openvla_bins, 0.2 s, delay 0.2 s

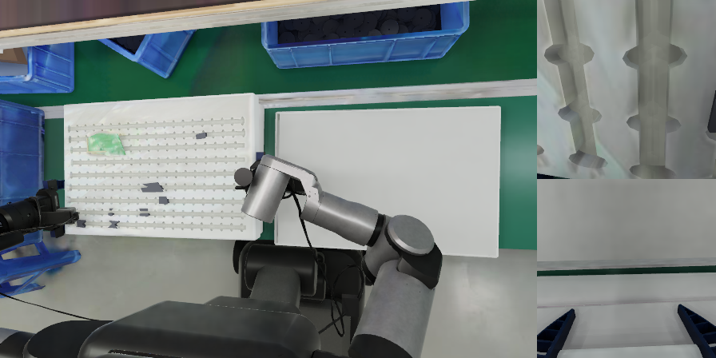R -26 14 940, -6 -1 100, 0 100 1, 102. L -592 70 1041, 30 -18 94, 3 98 18, 102. Camera 995, -22 1 -98

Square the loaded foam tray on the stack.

132 127 129 128 129 128 255 124 128 127 128 126 127 255
